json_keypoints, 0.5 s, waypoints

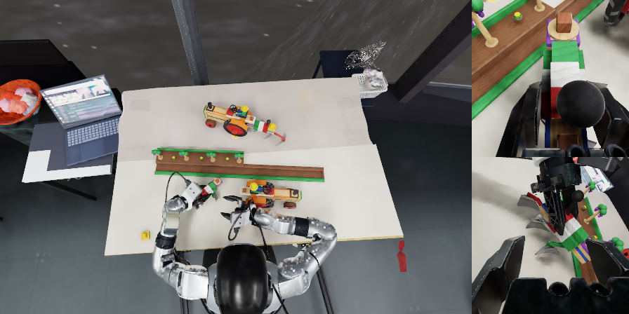R 241 59 132, 35 88 -33, 83 -14 53, 60. L 313 134 82, 51 -65 -57, -80 -60 -2, 38. Camera 77 4 1031, 37 1 -93, -3 -100 -2
{"right": {"points": [199.1, -46.2, 171.0, 208.1, 64.5, 110.5, 274.6, 53.6, 153.0]}, "left": {"points": [251.8, 211.8, 149.8, 289.8, 116.5, 81.2, 335.8, 151.3, 82.6]}}

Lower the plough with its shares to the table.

{"right": {"points": [196.2, -45.3, 169.7, 204.7, 65.5, 109.3, 271.4, 54.9, 152.3]}, "left": {"points": [248.6, 211.6, 144.1, 291.2, 121.1, 74.2, 326.4, 147.7, 75.1]}}
